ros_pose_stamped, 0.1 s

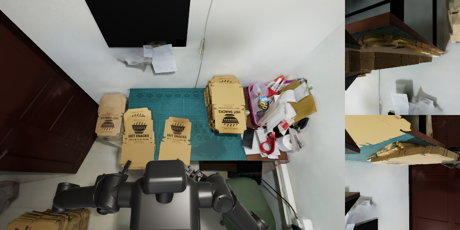R 165 -60 107, 65 76 -2, 2 0 100, 59. L 160 274 48, 91 -41 -4, 4 -1 100, 31. Camera 65 -36 1237, 36 1 -93, 0 -100 -1
right_pose: {position: {x: 0.1646, y: -0.0601, z: 0.1074}, orientation: {x: 0.250, y: 0.667, z: 0.660, w: 0.239}}
right_gripper: {position: 0.0592}
left_pose: {position: {x: 0.1596, y: 0.2735, z: 0.0484}, orientation: {x: 0.604, y: 0.396, z: 0.373, w: 0.582}}
left_gripper: {position: 0.0313}

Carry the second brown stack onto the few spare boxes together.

right_pose: {position: {x: 0.1596, y: -0.0347, z: 0.1025}, orientation: {x: 0.245, y: 0.673, z: 0.662, w: 0.221}}
right_gripper: {position: 0.0597}
left_pose: {position: {x: 0.1610, y: 0.2660, z: 0.0600}, orientation: {x: 0.598, y: 0.410, z: 0.374, w: 0.578}}
left_gripper: {position: 0.0000}
